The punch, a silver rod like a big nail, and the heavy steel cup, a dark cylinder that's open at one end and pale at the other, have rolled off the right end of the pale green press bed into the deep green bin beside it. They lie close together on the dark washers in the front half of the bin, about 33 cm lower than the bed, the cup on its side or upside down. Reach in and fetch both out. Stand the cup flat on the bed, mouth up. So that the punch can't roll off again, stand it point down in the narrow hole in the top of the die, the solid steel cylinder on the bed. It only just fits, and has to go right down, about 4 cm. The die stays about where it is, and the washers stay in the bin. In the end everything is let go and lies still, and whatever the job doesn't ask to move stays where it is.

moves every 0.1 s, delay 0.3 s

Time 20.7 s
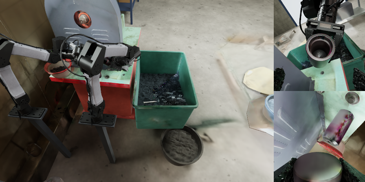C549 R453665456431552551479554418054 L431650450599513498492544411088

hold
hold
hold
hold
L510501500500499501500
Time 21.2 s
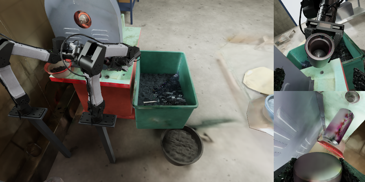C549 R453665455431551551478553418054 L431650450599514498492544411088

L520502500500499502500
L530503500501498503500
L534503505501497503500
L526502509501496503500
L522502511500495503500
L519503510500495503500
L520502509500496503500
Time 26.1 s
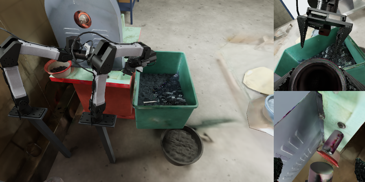C549 R477665450440559555483557420090 L451651448598522499490543410053

R532536490487499490484 L513510507495493506490
R534537493488499488484 L515518507492491510490
R539542495487499487492 L517524508489490512490
R533536493488500489500 L514527508490491512490
R533539493488500489484 L515533509489490513490
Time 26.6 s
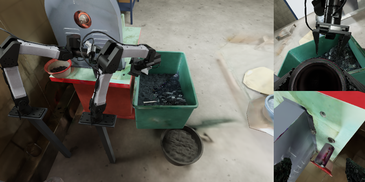C549 R487674451445567550488552416067 L454647448598521503494544410053

R534541494488500488484 L516539511487489515490
R538546496487500486492 L520541511486488517490
R532539494488500488500 L516538509488489515490
R532540494488501488484 L514537507488489515490
R533542495488501488484 L513537507487488515490
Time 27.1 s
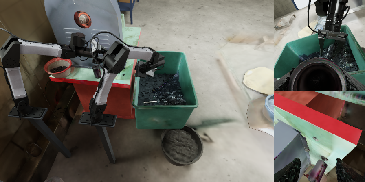C549 R496686453452575546494549413048 L460647448595529509498536407053

R536548497487501487492 L516537508487487516490
R530542495487501489500 L512535508489489514490
R528543496487502489500 L509540508489489515490
R528544497487502488500 L506544510488489516490
R531550499487502487500 L507548511487487517490
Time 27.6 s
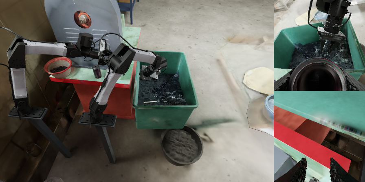C549 R505698455460582541499545411032 L467651448591540514504525403053

R526543497488502489500 L505545510489489515490
R524544498488502489500 L502551512488490516490
R525544500488502487500 L501556515488490516490
R527550502487502486500 L501560519487489517490
R523544499488503488500 L498556517489491515490
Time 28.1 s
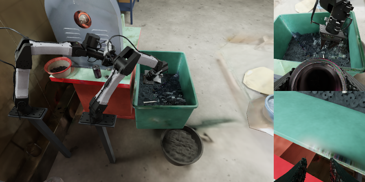C549 R512712456467587537503540408032 L471657450585550517511515402053

R523545498488503488500 L494554516490492515490
R525546498488504487500 L492552515491493514490
R527551500488504486500 L492550519491492513490
R522544497489504488500 L491544518493493511490
R522545497489504487500 L489544517493493511490
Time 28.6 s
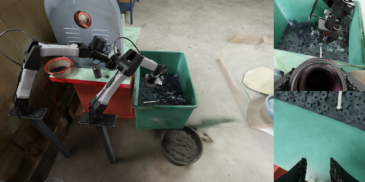C549 R517725459476591533507536407032 L474667453579559517515507401053

R524545498489504486500 L488545515493494511490
R527551500489505484500 L490545515493494511490
R522544497490505487500 L490542512494495511490
R521544496489505487500 L490543509494495510490
R525545497490505485500 L488544507495496510490
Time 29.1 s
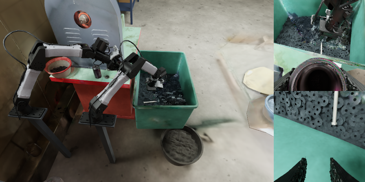C549 R521739462485594529510531405032 L474673456576562517519504402053

R526542498491505485500 L489543506495496510490
R523546496490505485500 L489546506495496509490
R521544495490505486500 L489549506495496509490
R520535495491505487500 L489547506496496509490
R519532494491506487500 L488548506496496509490
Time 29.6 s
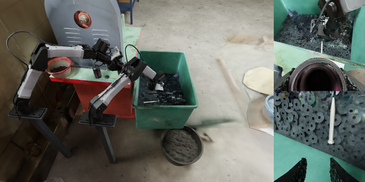C549 R525753465494596526512527405032 L474676458575563517520503402053

R519529494492506488500 L488548506496496509490
R519527494492506488500 L487549505496497509490
R516526492492505489500 L487550505495497510490
R514524490491505490500 L486550505495497510490
R513522490492505491500 L486548505495497510490
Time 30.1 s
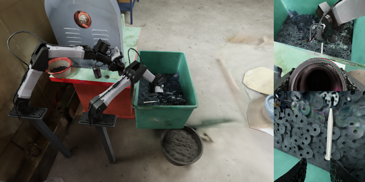C549 R529763467502597525514524404032 L475676458576563517520503402053

R513520491492505491500 L486546505495497510490
R512520490492506491500 L486545504495497510490
R512520490492506491500 L486542503496497510490
R512521490492506491500 L488533501496497508490
R511519489492505492500 L492517499498498505490
